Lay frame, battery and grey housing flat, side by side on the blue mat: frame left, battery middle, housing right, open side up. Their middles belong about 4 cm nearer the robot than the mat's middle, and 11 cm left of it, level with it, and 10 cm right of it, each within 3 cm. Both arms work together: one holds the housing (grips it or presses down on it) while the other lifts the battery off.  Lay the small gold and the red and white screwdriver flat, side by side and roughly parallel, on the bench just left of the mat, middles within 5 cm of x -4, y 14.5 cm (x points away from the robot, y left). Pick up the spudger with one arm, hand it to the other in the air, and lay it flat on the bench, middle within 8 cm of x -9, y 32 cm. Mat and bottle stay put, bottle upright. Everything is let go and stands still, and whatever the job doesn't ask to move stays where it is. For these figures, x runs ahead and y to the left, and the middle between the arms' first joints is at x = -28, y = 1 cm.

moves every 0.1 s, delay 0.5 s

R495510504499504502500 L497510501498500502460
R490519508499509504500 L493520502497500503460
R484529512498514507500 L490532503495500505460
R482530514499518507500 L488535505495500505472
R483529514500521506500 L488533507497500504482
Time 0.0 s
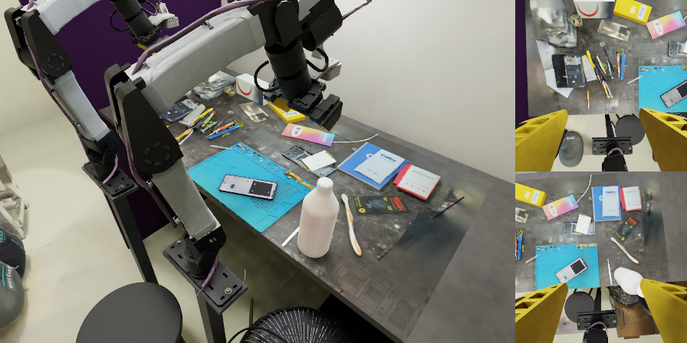C539 R529585391535587535571500430094 L432583489530590533573500432095

R484529513500523505500 L489532508498500504500
R485529513500524505500 L489533508498500504500
R485529514500524505500 L488533509498500504500
R486530514500524506500 L488533509497500505500
R486533515499524507500 L488535509497501505500
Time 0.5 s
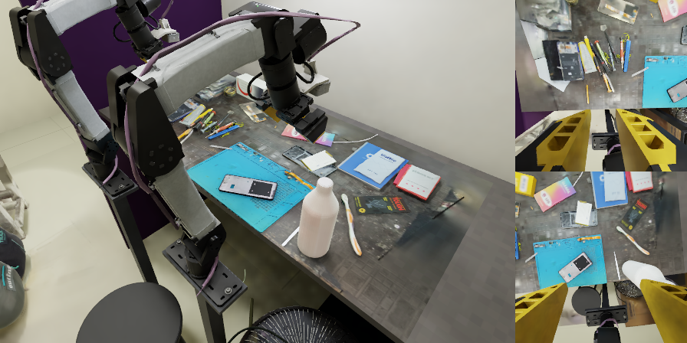C539 R523595395529591528565503424094 L429595489524594524573499432030

R485536515498524507500 L488537510496501506500
R484536516498524507500 L487539509495501506500
R484535515498524507500 L487539509496500506500
R484535515498524507500 L487539509496500506500
R483535515498523507500 L487538508496500506500
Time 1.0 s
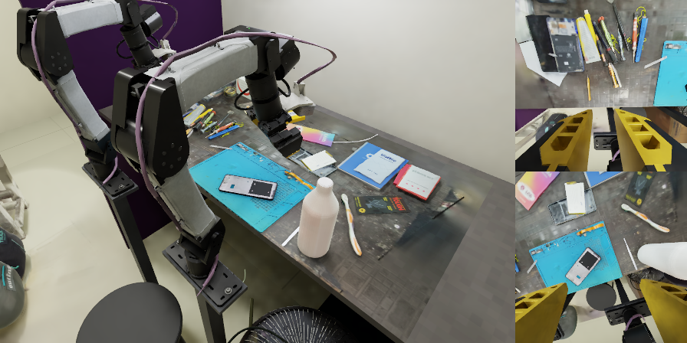C539 R514610402525595517543505410094 L423611490516597517574499433028

R481536515498523507500 L487538509495500506500
R480536515498522508500 L487539508495501506500
R480536515498522508500 L487539507495501506500
R485526510498517506500 L490527505497501504500
R487523508498515506500 L492522504498500504500
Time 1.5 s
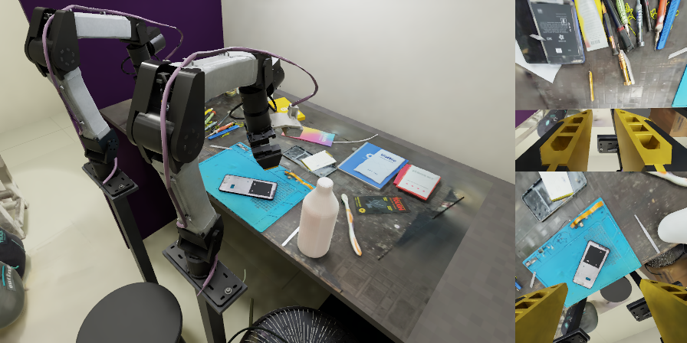C539 R506624408518598508519504402094 L418627492508599509575500433028

R488521506499513506500 L493518504498500503500
R487523504498512506500 L493519502497500503500
R487520502497510505500 L493517500496500503500
R489517502497508505500 L494511499497500502500
R491514501498507504500 L496506498
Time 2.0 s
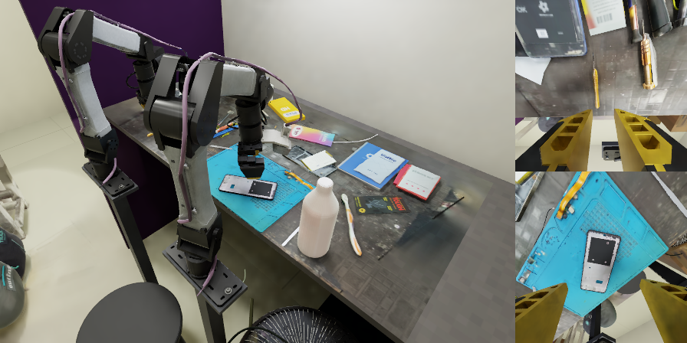C539 R500636415511599503497503400094 L415640493502600503574500433028

R492514498497506504500 L496504497
R492513497497506504500 L496504496
R492513497496505503500 L496504496497500502500
R492513497496505503500 L496504495497500502500
R492513496496504503500 L496503496
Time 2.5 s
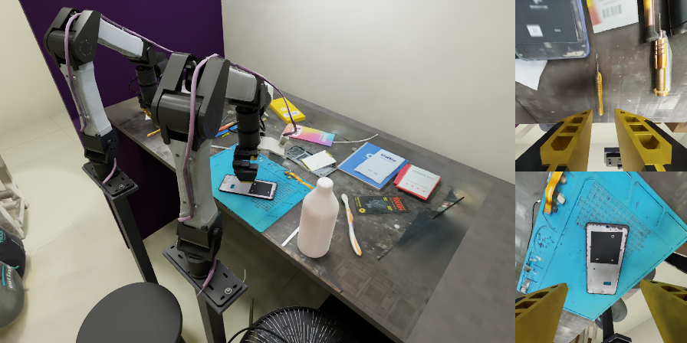C539 R498642418507600502486503401094 L414644495500600501574501433028

R492510495496503503500 L497502496
R493507494496502503500 L498501498
R494505494497501502500 L499500498
R494504494496500502500 L499500498
R494504493496500501500
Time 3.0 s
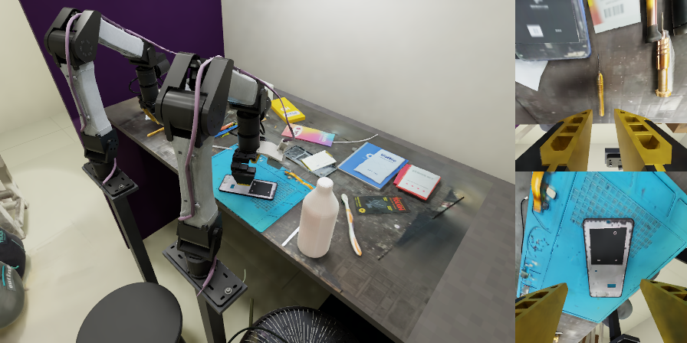C539 R497646419504600501480502402094 L414645495500600501574501433028

R494504493496500501500
R495503493496500501500
R497503494497501501500
R498502495
R499501496
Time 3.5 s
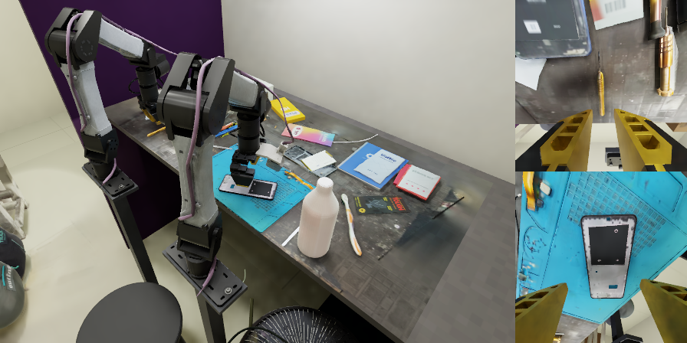C539 R497647419503600502478502402094 L413645495499600500574501433028

R499500498
hold
hold
hold
hold
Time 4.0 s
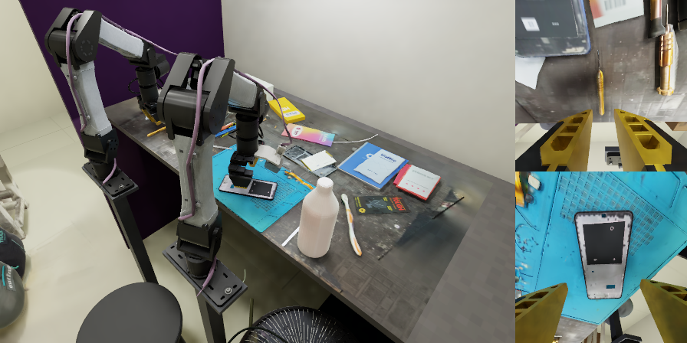C539 R495648418502600499477499403094 L413645494499600500574501433028

R500507500 L500508501
R500514501 L499515501
R500516502500501500500 L499519501
R502515505 L500518503
R503512507503501499500 L501514506503501499500
R503510507503501499500 L502511507504501499500
R503509507503501499500 L502510506503501499500
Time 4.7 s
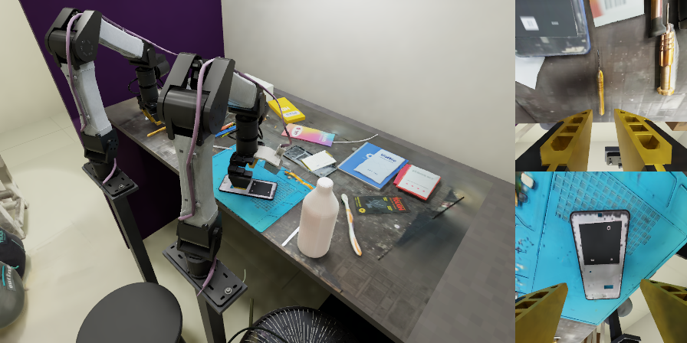C539 R495649417501600497477497403094 L413647494498600499574500433028

R503507507503501499500 L502507505503501499500
R502507506503500499500 L502508505
R502507506 L502508504
R502508506 L502509504
R502506506 L501507503
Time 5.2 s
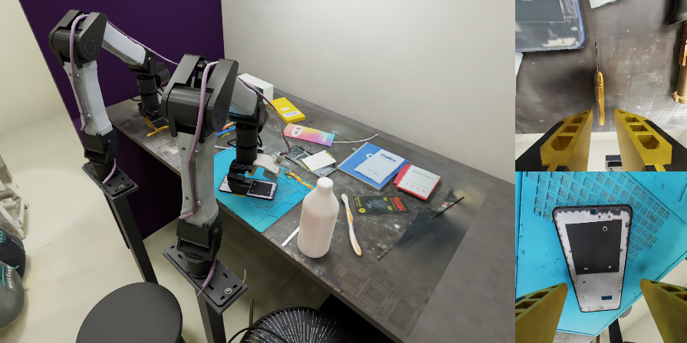C539 R494654416501600496477496403094 L412652493498600498574500433028

R502503505 L502504504
R502501505 L502502504
R502501505 L502501504
R502501505 L502501504
R502501505 L501501504
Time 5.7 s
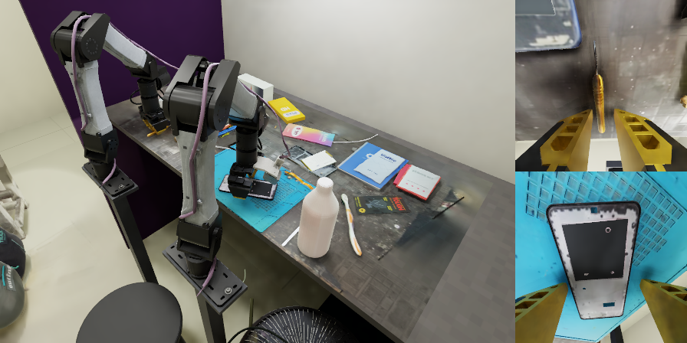C539 R495657416501600496476497403094 L412655493498600498574500432028

R502501505 L502501504
R502501505 L501501504
R502501504 L501501503
R501501503 L501501504
R501501503 L501501503
R501501503 L501501503
R501501503 L501501503
R501501503 L501501503
R501501503 L501501503
R501501503 L501501503
R501501503 L501501503
R501501503 L501501503
R501501503501500500470 L501501503501500499472
R501501503501500500470 L501501503501500499472
R500500500500500500484 L501501500500500499489
R500500498499500500492 L501501499499499500491
R499500498499500500492 L501501499499499500491
R500500498499500500492 L501501499500500500491
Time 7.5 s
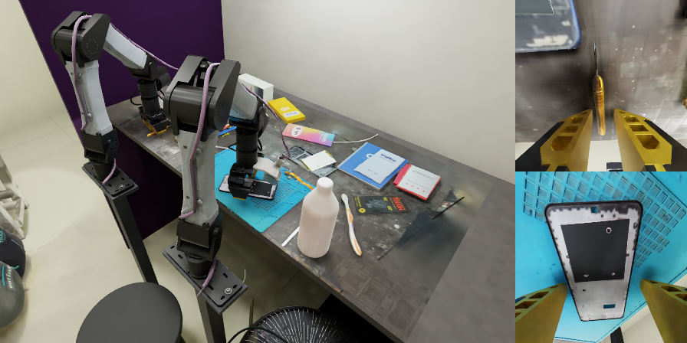C539 R495657417501600497476498403087 L412656493498600499574501432019

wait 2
R500489498 L501490499
R500478498 L501478499
R497468501499496500490 L505467494
R495459505500491500490 L510457490
R489462511501484500490 L517461479
R484469511501479500490 L523470468
R480480511500475500490 L525481461497499500491
R480486512500474500490 L524489457496497501491
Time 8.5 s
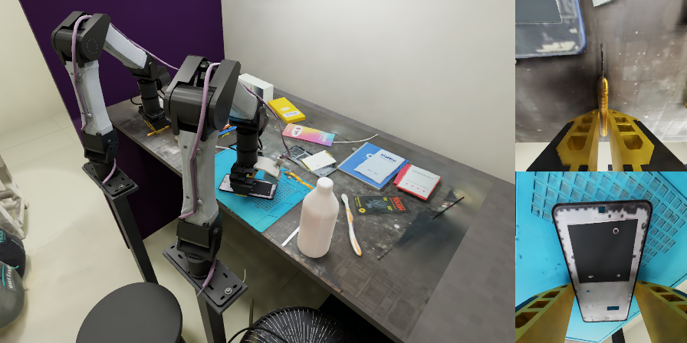C539 R495656418501600497476497403073 L412654495498600500574502432010

R481490514500474500490 L522492456496496501491
R481493516500474500490 L523492458498496501491
R481494517500473500490 L523491460499495501491
R481494517500473500490 L523490461499495501491
R482493518500473500490 L522491462499495501491
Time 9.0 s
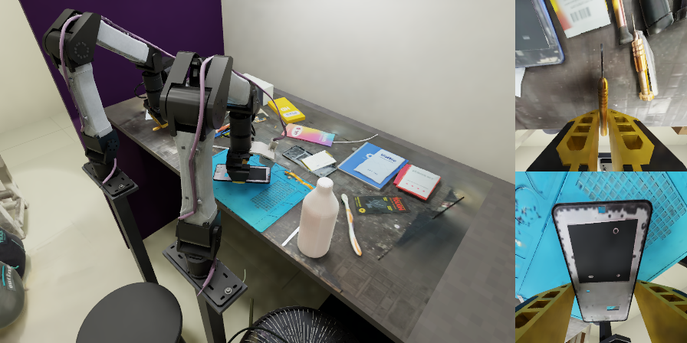C539 R490648422502600499497499400073 L421646489499600503571502430010

R482493518500473500490 L521491462499495501491
R482494518500473500490 L519498464499494501491
R482494516500474500490 L516503468499494501491
R488494511500480500490 L508503478500494501491
R489498510500480500490 L503509488500495501491
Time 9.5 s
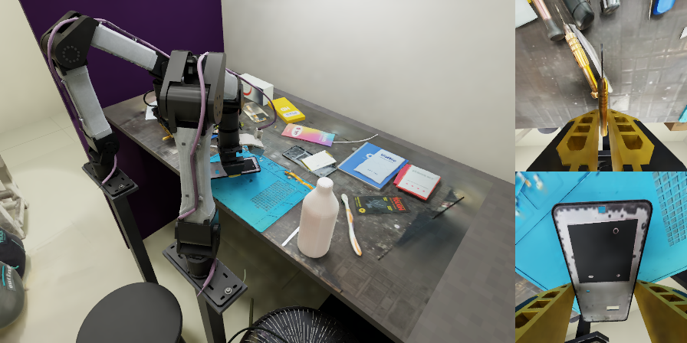C539 R481649428502600499529498404073 L433647474499600501570502428010

R491501510500480500490 L500513494500496501491
R491502509500482500490 L499513495500497501491
R493503509501487500490 L499508496
R496503509503491500490 L500503497
R498503509503494500490 L500501498
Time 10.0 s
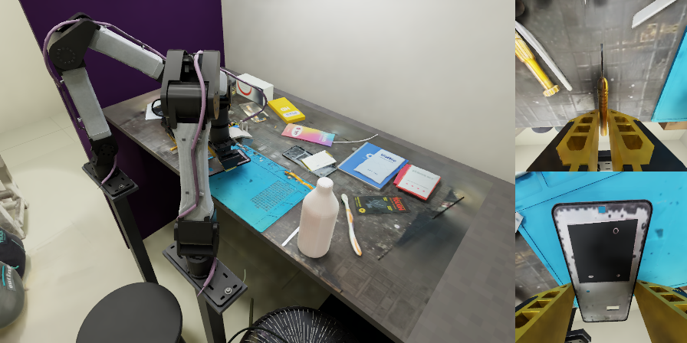C539 R475650433502600499555498417073 L441649462499600501571501429010

R499504508503495500490 L498501497
R498504505501496500490 L497500496
R498505502501497500490 L497498496
R499506501 L497498496
R499506500 L496498496
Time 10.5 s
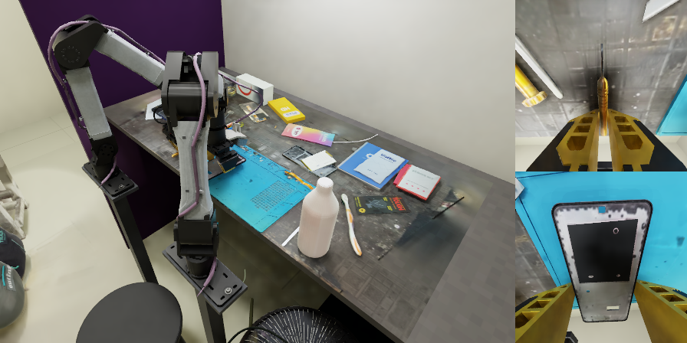C539 R472653435502600499568498427073 L441655462499600501573501431010

R499504501 L497498496
L497498496
L497498496
L497498496
L497498497
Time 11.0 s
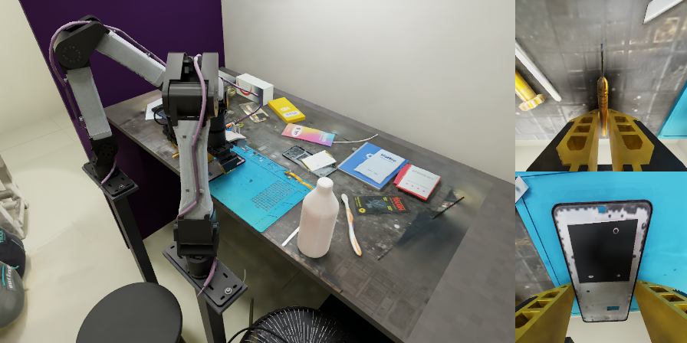C539 R472656436502600500570499428073 L442655462499600501573501431010

L497498497
L498498498
L498498498
L498498499
L499498500
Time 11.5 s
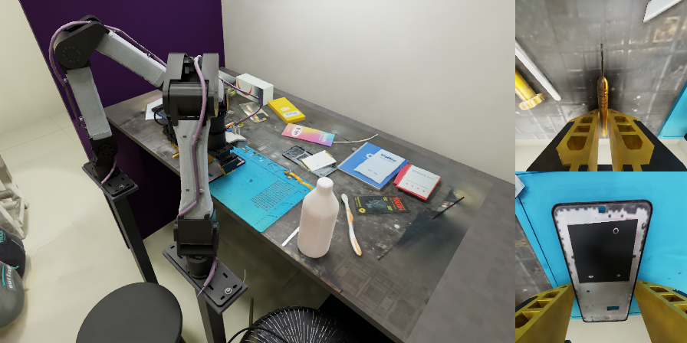C539 R472657436502600500570499429073 L442655462499600502573502431010

L500498500
L500498501
L501498501
hold
hold
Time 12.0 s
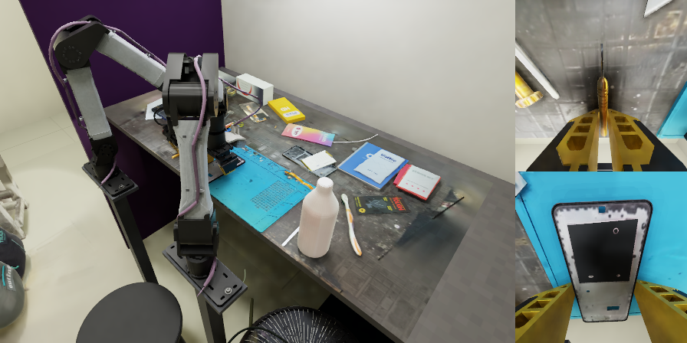C539 R472657436502600500571499429073 L441655461498600501573502432010

hold
hold
R500499500500500500515 L500500501500500500514
R500499501500500500515 L500500501500500500510
R500499501500500500511 L500500501500500500507
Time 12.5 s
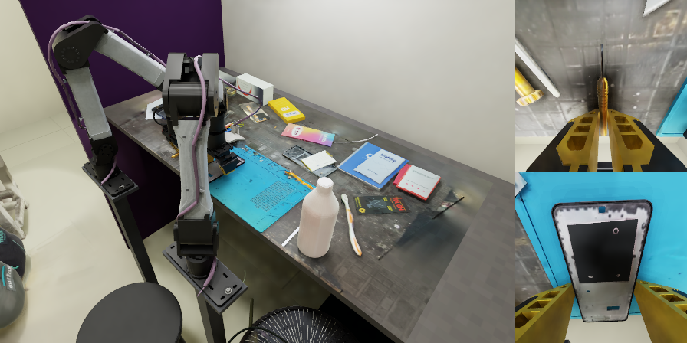C539 R472657436502600500571499429073 L441655461498600501573502432010

hold
hold
R500499502
R500499502
R500499502
R500499502
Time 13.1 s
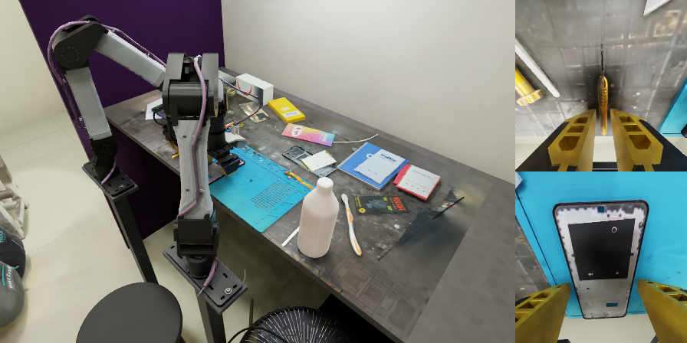C539 R472657435502600499571498429086 L441655461498600501573502432019

R500486502 L501487500
R500474501 L501474500
R505463501501501500500 L507462501502502496500
R510458499501503500500 L513457501504504492500
R523464498501504500500 L522468499505506491481
R535473499500505499500 L531479497505508491481
R545485499499505499500 L540490498506509490495
R547491499499505499500 L546494501506508488500
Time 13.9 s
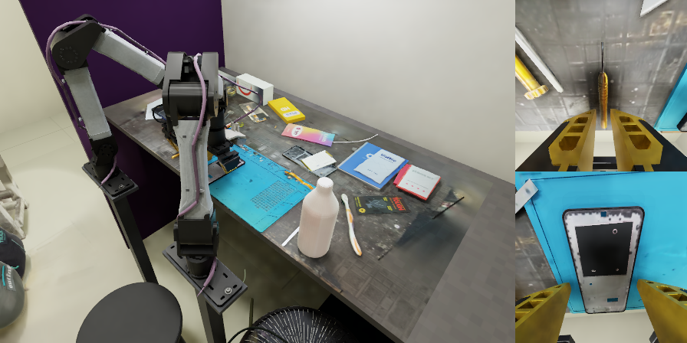C539 R472652437502600500571498429086 L442650461499600502573501432019

R545497501499503499500 L552497504507507487500
R544501502498503499500 L555496506508507485500
R545504502498502499500 L557495506509507484500
R545504502498503499500 L558494507509507483500
R546503502498503499500 L560493507509507483500
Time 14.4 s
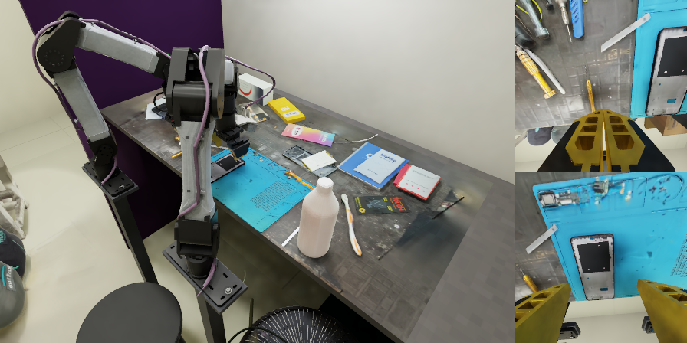C539 R483642439502600502566500425086 L452641460511599507566498425000

R546502503498503499500 L560493508509507483500
R546503502498503499500 L561491508510507483500
R545503501498503500500 L561491508510507483500
R545503500498503500500 L561490508511507482500
R544503500498503500500 L561490507511508482500
